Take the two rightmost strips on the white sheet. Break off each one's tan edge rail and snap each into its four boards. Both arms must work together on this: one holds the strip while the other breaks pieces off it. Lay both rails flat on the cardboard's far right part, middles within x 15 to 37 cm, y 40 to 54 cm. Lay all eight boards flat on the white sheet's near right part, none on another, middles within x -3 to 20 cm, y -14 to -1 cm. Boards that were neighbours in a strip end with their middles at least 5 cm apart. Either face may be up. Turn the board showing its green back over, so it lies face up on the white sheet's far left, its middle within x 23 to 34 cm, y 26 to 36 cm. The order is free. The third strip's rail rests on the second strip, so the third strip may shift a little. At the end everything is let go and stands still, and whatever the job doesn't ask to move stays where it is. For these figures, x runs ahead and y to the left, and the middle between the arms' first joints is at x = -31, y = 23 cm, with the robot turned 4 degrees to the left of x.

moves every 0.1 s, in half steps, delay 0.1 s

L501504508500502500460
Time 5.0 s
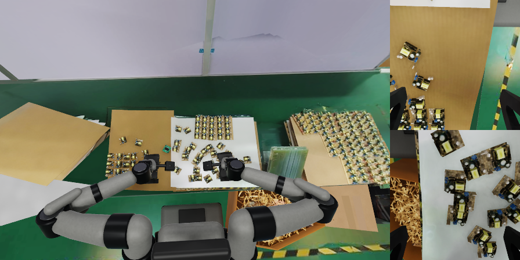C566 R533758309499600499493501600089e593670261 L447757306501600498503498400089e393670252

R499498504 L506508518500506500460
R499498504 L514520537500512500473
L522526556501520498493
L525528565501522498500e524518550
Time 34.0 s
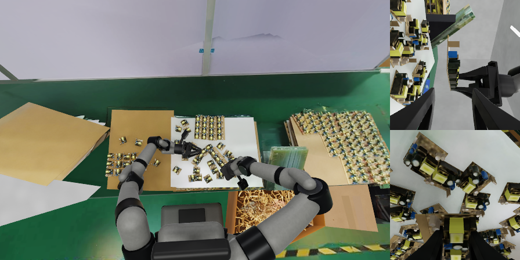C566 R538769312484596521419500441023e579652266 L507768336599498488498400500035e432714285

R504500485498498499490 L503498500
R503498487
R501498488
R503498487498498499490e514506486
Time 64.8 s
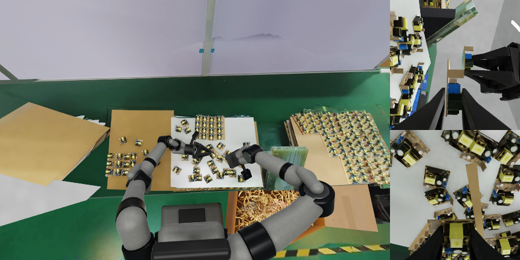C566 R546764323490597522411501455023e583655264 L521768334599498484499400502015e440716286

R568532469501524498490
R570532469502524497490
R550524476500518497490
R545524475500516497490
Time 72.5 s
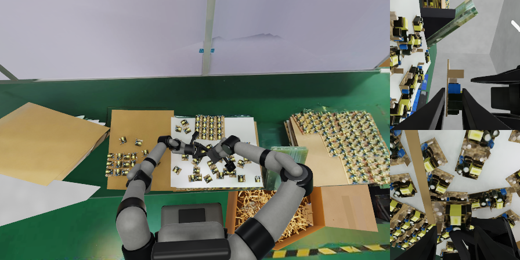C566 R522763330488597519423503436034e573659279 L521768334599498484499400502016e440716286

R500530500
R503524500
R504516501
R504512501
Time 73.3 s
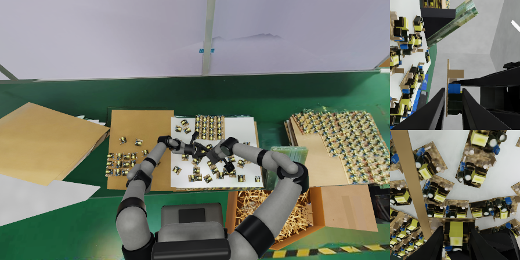C566 R522768331488597519424503436023e572662281 L520768334599498484499400502016e440716286

R503504500498500499478
R503504500 L502500501500500500514
L502500501500500500511
L500500500500500500509
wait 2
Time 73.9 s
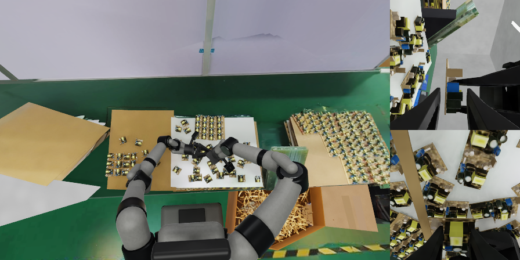C566 R522769331488598519423503436023e572662281 L520768334599499484499400502025e439716286

hold
L489500501
L480498502
L460498499500498500500
L438502495499494502500
L462506468499484502500
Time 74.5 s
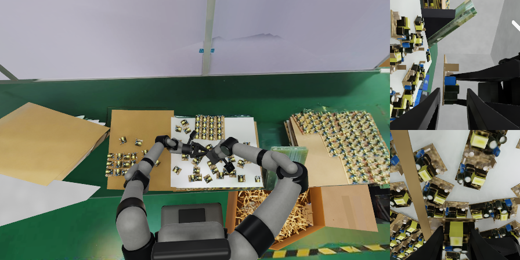C566 R522769331488598519424503436023e572662281 L514766335599498486498400501025e434717283

L499512440500478503500
L515522423496478502500
R503500500500502500490 L515522426496478505500
R503500500500504500490 L515514433498476503500
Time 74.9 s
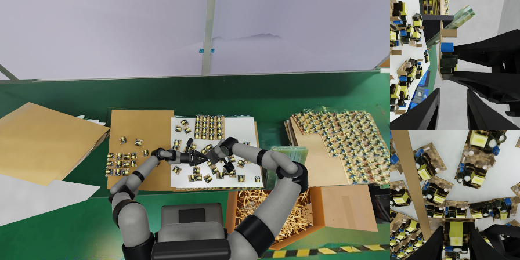C566 R522769331488598519424503436023e572662281 L516767324600499499499400500025e421723271

R503500500500506503490 L519510431499476502500
L509510456499486502500
R506498502502512501490 L516514454496486502500
R506498502502516501490 L525508459500480503500
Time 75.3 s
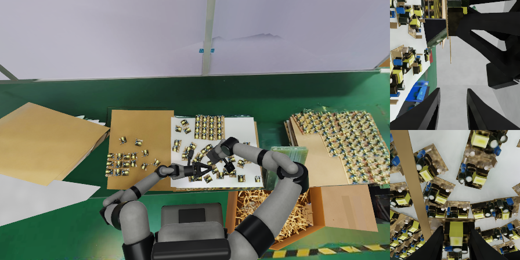C566 R523769331488597519422503438023e573662280 L520768313599499512499400500025e414727259

R504498501502516501490 L534502448500482500500
R504498498500520503490 L536512464496492502500
R504498498500522503490 L531510493
R507498501503520502490 L529502508
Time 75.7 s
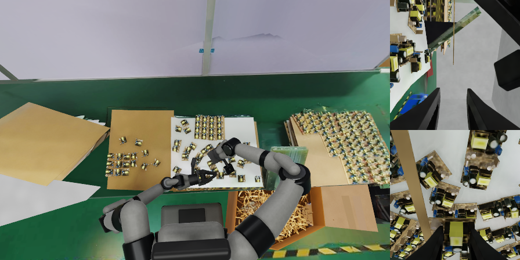C566 R525769331491597520415503448023e574662279 L526769306598500521500400501025e413730252

R503496502503514502490 L525498504
R504496501500520503490 L518504504
R506496502502526504490 L516506502
R505496504503522502490 L514504501
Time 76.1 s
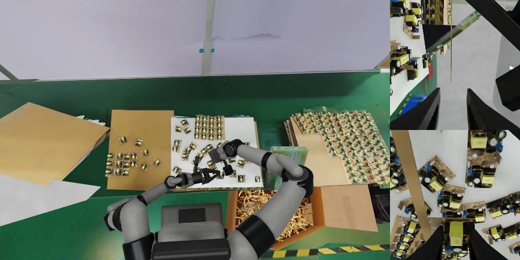C566 R527769331493597523408502462023e576662278 L531768308598500522500400501025e417733254

R506496502502522501490 L510504500
R504496501502524504490 L507506501
R504496501502520504490 L506508499
R507498501500518503490 L504506498
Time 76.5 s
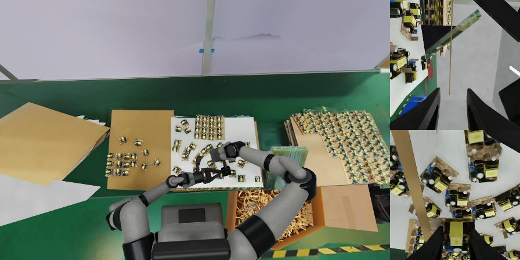C566 R528768332495597525403502475023e577662276 L532768308598499522499400500025e418733254

R504496501502518501490 L501506498
R502496501502514501490 L501504498
R500496500500510503490 L501504498
R500498500500508503490 L501506498
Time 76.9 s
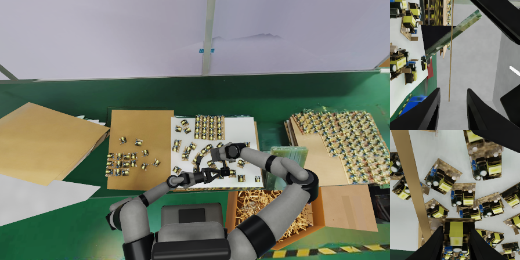C566 R529768332497597526401501484023e578662275 L532768308598500522500400501025e418733254

L501504498
R497498500
R497496500
R497496500
hold
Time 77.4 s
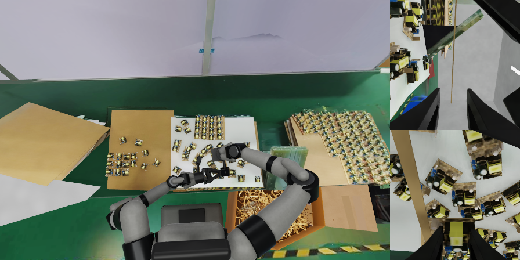C566 R529768332497597526401501486023e579662275 L533769308598500522500400500025e418733254

hold
hold
L508500499
L517502501
L527500501
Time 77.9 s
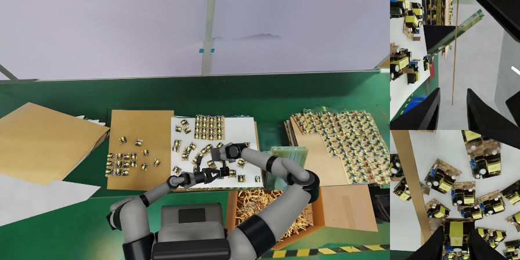C566 R529768332497597526401500486023e579662274 L534769308598501522501400500025e419734255

L533500503503498500500
L529500502
L523500500
L512502501
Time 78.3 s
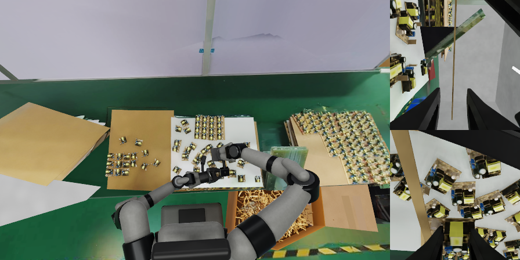C566 R529768332497597526401500486023e579662274 L539769309597500523501400499025e423736255

L507502501
L503502500498500499474
L500502500498500499474
L501500498498500499488
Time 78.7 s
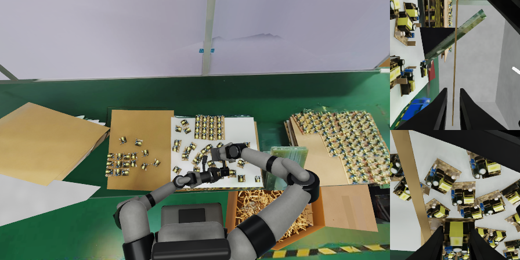C566 R529768332497597526401500486023e579662274 L540769309597500523501400499001e424736256

hold
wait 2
R492498501
R484496500
R477490500
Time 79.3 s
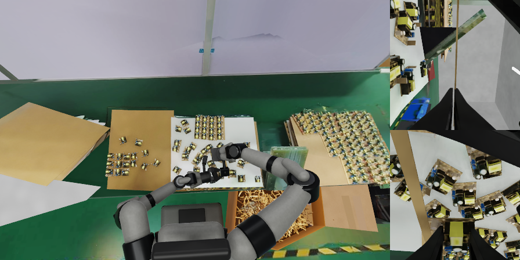C566 R530768332497597526401501487023e579662274 L541769309597500523500400499001e424737256

R469486501
R468480498
R470474497
R486474502
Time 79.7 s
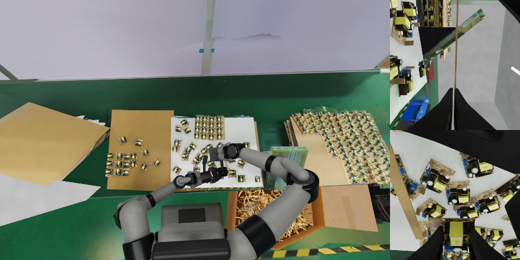C566 R526766331497597525401500488023e578661275 L541769309597500523500400499001e425737256

R499482504
R500488500
R502488501
R502488501
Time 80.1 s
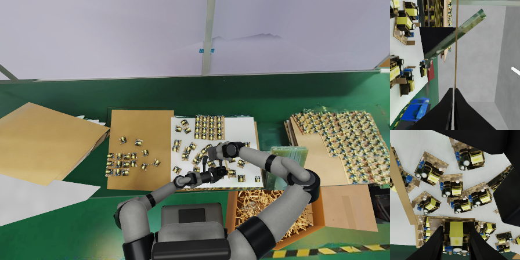C566 R525763332496597526401500487023e578660274 L541769309597500523500400499001e425737256

R500486503
R502488501
R503490500
R503492500
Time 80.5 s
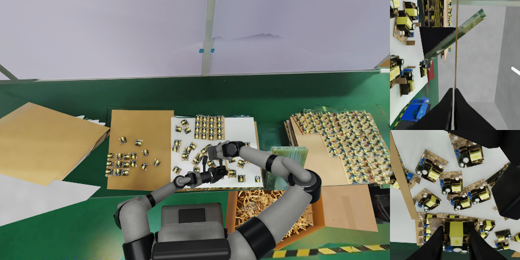C566 R525761332496597526401500487023e578659274 L541769309597500523500400499001e425737256

R502494501
hold
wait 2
R513498500 L488500499
R523498500500502497490 L478500496
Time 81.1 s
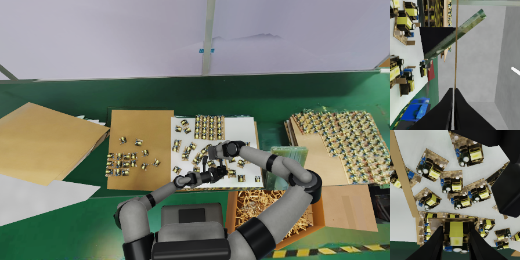C566 R525761332496597526401500487023e579658273 L541769309597500523500400499001e424736255

R550502501500504497490 L453502491
R568506505500506500490 L435500489
R559506506 L447502494
R556518513500506500490 L447504509498500509499
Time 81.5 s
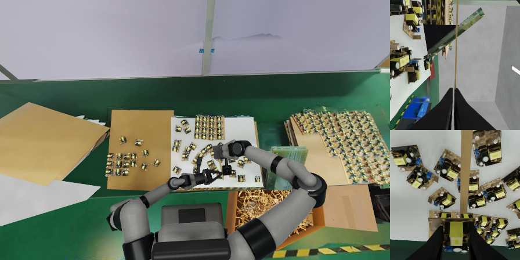C566 R536760333499596526400501491023e581658271 L530771307597502523502400500001e417732254

R551530522499504502490 L441498523499502514499
R561538530498506499490 L430500534501500518499
R536528516 L453506521500500513499
R520526520499502502490 L458508518499500514499
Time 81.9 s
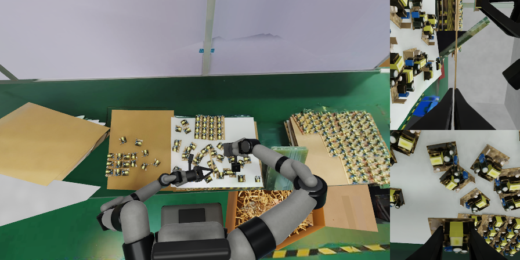C566 R547765337502596526400504496023e581660271 L519771312597511523511401499001e410726255

R522536533499502504490 L449506529496500518499
R542546541499506502490 L436508536498500522499
R526536518 L454504530500500516499
R515532517 L456506524499500514499
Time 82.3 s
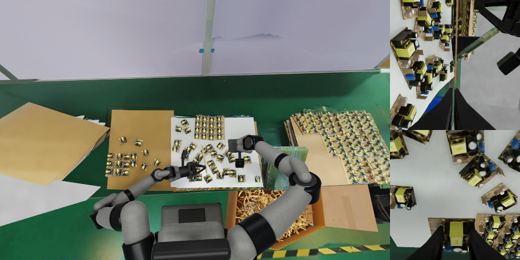C566 R554771344503597526400503499023e580665275 L510771317595521523522402500001e406721256

R519534528498500503490 L444510530496500518499
R534540537500504500490 L430514537497500523499
R518530516 L451504533500498516499
R502528507496500502490 L457502525499500514499
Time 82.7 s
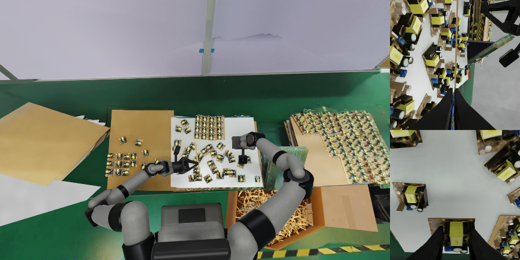C566 R560777350504596526400504502023e578670278 L500773323592532523533406501001e404715259

R501528511 L446508526496500518499
R510532516499502502490 L433512537497500523499
R505526504 L452504531500498516499
R497524498 L458502528500498513499
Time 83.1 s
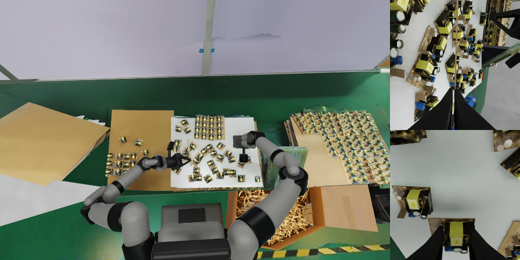C566 R562781352504597525400504503023e577674281 L490775329587543523544410502001e402711261

R493524502 L447506529498500516499
R499528504 L432512535496500522499
R497520500 L454498533499498514499
R494516501 L461498528500500513499
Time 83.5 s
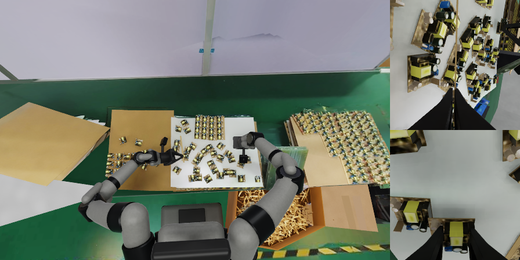C566 R563784352504597524400504503023e576676282 L481776333582552523553415504001e402708263

R493514502 L449506529499500517499
R493518502 L432510538497498523499
R494514501 L457498529500500516499
R496510502 L462498529502502514499
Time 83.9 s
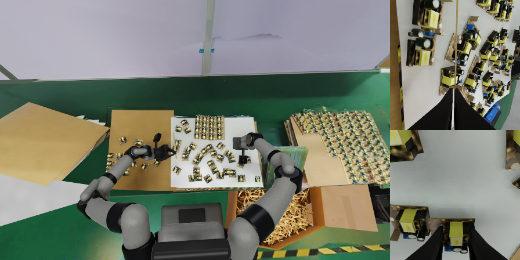C566 R562787352504597524400504502023e575678282 L469777340575562523562422506001e402704266

R495506503 L451506530499502517499
R495508503 L434510539498500522499
R493508502 L459500529500500513499
R493506502500498503514 L463504527500500516499
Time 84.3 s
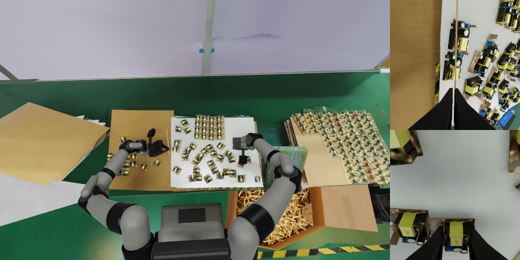C566 R562788352504597524400504502023e575679283 L459778346568570523570429507001e404702269

R496504502502498501514 L455514528498502522499
R496502502502498501512 L457514522499500517499
R496502499 L473512522501500508499e514488518
R496502499 L480524515499502507499e520496520
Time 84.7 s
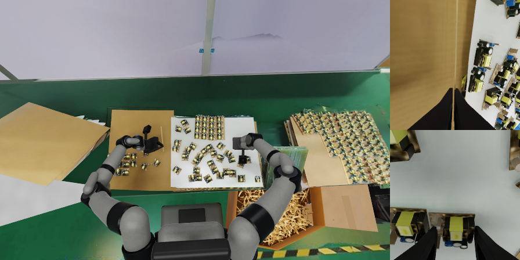C566 R562788352504597525400503502034e575679283 L452781350561576522577437508001e406701272

R497492498 L485534509
R498482499 L499536504
R488456506 L504532501
R480436512 L505528497
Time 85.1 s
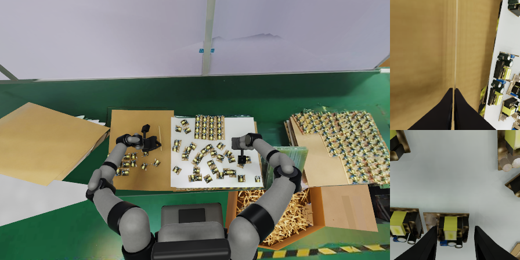C566 R560787352502597525400501501034e575678283 L449787352558578522579440507001e409702275

R463448524 L507514498
R448474530 L504506501
R434490529502500501500 L503504500
R427494529 L501502498500500497515
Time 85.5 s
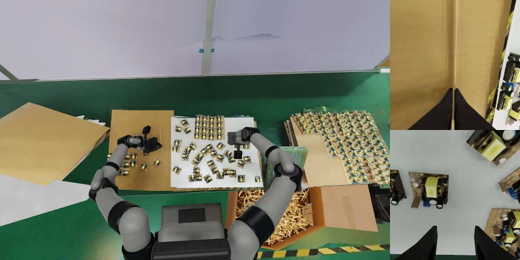C566 R549778358501597526400501501034e572675285 L449790352558578522579439507001e411704276

R437494529 L500500497500500497515
R447496525 L498498499498500499512
R457510522 L498498499
R469524524 L496496499
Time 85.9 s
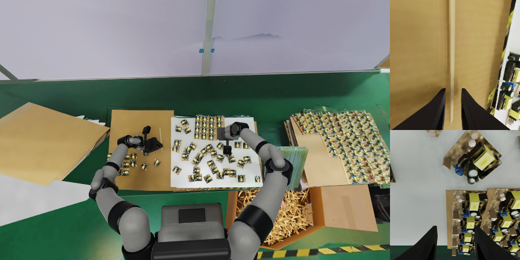C566 R538777364500596527400500501034e566677289 L449790352559578521579439507014e410704276

R483528515 L490492497
R492524507 L484486495
R502514504 L479470494
R506508505 L483452499
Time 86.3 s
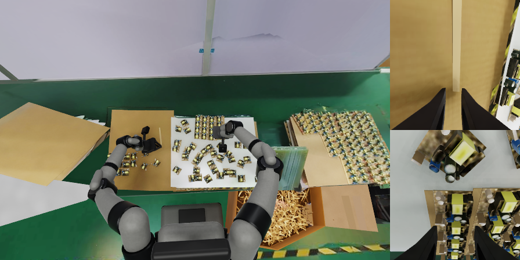C566 R536782367502596526400501502034e562681292 L446788351559578521579439508015e409702275

R502504501 L490464503
L493472499
L497472495
L498472493
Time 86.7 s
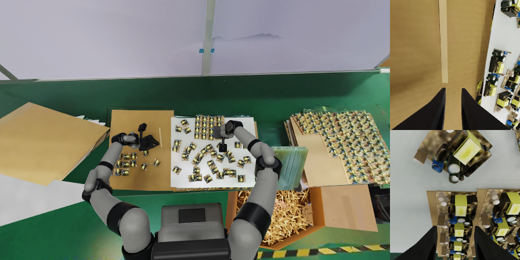C566 R536782367502596526400502502034e561682292 L446781351560578521578438507015e406698274

L496472499
L496476499
L498490496
L497492495
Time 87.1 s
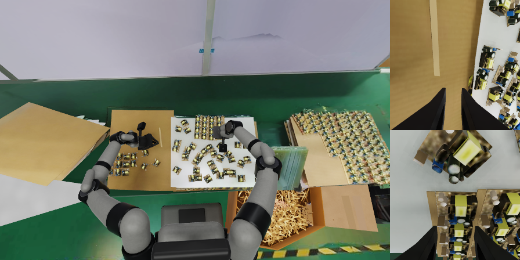C566 R536782367502597526400502502034e561682292 L445777352559578522578438507015e405696273

L499492494
L500488497
L498488499
L498490496
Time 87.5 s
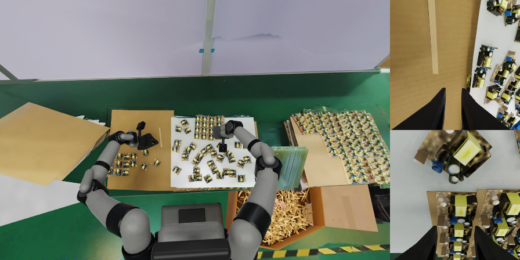C566 R536782367502597526400502502034e561682292 L445775352559578522578438507015e405695273

L498490496
L500492497
L500494497
L501498496
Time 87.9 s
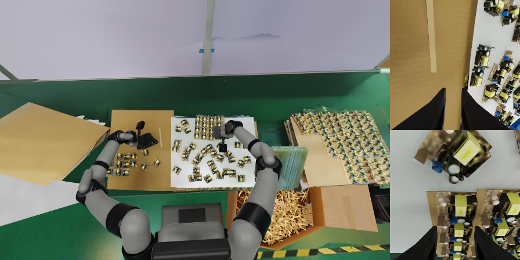C566 R536782367502597526400502502034e561682292 L445774352559578522578438507015e404695273

L499500494
L501500496
hold
hold
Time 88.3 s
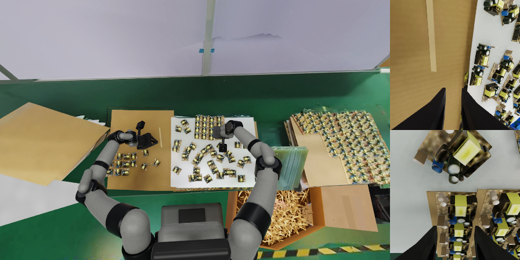C566 R536782367502597526400502502034e561682292 L445774351559578521578438507015e404694273

hold
hold
R500508500 L503498500501500498521
R497514500502502501500 L507498498500500497521
R496526499 L515496497501502493511
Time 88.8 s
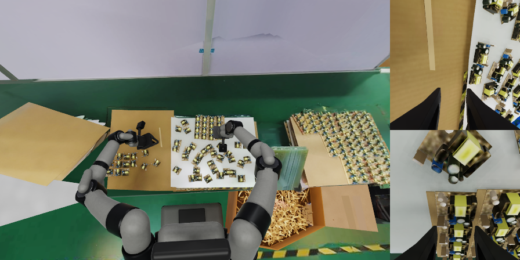C566 R536783367502597526400501502034e561683292 L445773351560577521578438507034e404694273

R496534499500504500500 L523496493500504490500
R496530499 L539492490498506483500
R497520500 L544490489498506480500
R499512504 L554490486499508476500
